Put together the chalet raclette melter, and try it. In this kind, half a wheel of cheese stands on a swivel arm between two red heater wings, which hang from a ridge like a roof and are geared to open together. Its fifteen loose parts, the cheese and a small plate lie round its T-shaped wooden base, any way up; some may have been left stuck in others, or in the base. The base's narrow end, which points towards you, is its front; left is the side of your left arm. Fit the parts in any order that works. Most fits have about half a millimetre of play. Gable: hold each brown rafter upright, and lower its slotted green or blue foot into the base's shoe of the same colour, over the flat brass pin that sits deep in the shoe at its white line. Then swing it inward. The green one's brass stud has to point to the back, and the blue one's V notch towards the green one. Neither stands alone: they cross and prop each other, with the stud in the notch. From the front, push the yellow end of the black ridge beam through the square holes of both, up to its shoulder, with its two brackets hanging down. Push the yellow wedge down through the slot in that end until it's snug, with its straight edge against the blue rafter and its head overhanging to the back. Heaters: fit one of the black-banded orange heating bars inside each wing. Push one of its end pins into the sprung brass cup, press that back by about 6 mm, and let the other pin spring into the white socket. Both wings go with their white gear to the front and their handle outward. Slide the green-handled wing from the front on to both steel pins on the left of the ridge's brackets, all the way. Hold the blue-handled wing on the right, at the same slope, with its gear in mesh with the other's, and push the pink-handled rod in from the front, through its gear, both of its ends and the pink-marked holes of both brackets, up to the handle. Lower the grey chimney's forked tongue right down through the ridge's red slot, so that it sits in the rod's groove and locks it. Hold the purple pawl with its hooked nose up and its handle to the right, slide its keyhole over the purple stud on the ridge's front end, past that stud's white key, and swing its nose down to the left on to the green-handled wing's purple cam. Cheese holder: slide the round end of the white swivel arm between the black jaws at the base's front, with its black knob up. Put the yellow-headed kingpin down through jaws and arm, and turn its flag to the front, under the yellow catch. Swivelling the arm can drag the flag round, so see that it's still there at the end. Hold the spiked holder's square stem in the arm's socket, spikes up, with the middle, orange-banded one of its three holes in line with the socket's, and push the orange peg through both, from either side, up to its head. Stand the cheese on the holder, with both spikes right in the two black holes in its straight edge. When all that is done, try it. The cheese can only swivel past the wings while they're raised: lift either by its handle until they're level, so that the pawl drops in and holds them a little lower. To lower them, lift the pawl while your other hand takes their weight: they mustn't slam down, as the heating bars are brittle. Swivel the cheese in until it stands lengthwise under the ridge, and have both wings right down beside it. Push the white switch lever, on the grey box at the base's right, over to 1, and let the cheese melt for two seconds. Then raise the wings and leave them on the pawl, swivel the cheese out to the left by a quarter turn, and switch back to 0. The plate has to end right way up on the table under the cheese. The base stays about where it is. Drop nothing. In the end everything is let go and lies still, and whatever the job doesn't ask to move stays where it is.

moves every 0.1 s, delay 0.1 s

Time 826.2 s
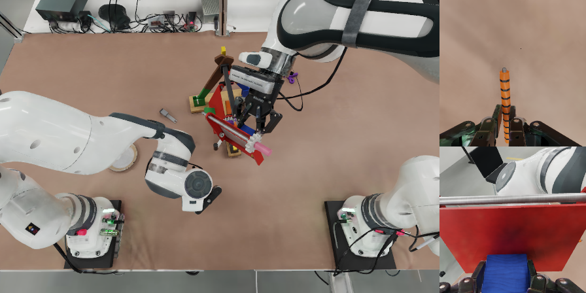C570 R511644309468566432429531563050e618566279 L460723296480595522431502428011e396571282

L508524497
L509523498
L510521498
L511518498
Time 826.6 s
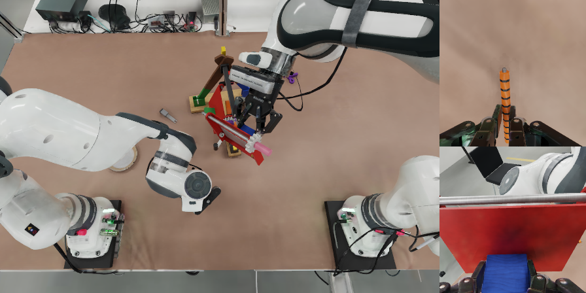C570 R511644309468566432429531563050e618566279 L460727295480595522431501428011e398572285

L511515498
L511514498
L510513498
L509513498
